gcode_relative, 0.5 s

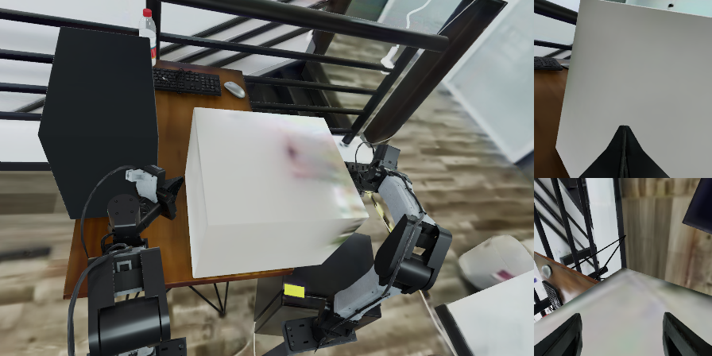R 405 -362 166, 64 5 -77, -77 5 -64, 60. L 362 145 203, 74 -67 3, -64 -70 31, 0. Camera -114 206 846, 57 -35 -75, -20 -94 28

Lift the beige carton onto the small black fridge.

T1 G91 G1 X-6.1 Y4.2 Z-1.0 A1.3 B0.7 C1.4 S59.6
T2 G91 G1 X5.2 Y5.5 Z-15.7 A0.6 B3.5 C3.2 S0.0
